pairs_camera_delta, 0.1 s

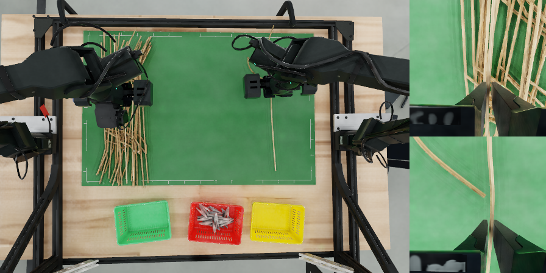R 194 -131 648, -1 3 100, 100 -6 2, 4. L -217 -105 604, 4 1 100, -100 0 4, 4. Camera 703, 3 -3 -100

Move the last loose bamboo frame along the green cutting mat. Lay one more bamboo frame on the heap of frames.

R: position x=-66 y=+8 z=-5 rotation rx=+0.1 ry=-0.8 rz=+1.0 grip=-4 | L: position x=+0 y=+0 z=+0 grip=-4
